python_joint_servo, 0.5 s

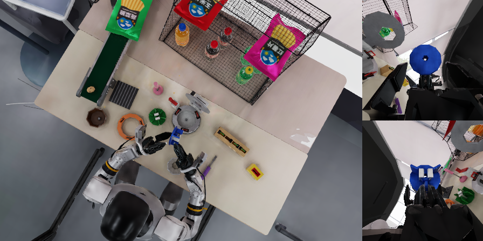R joints -2 -24 6 -24 93 33 20, 261 -22 188, 53 80 30, 51 -1 -86, 5. L joints 4 12 -9 -27 -85 23 -18, 265 18 193, 68 -61 40, -51 -2 86, 81. Camera 263 -42 1268, 8 4 -100, 47 -88 0
right.servo_j([-0.033, -0.411, 0.109, -0.418, 1.617, 0.569, 0.350])
right.gripper.move(0.005)
left.servo_j([0.075, 0.214, -0.163, -0.478, -1.482, 0.409, -0.311])
left.gripper.move(0.081)

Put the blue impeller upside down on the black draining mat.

right.gripper.move(0.000)
left.servo_j([-0.031, 0.178, -0.170, -0.417, -1.509, 0.411, -0.251])
left.gripper.move(0.082)
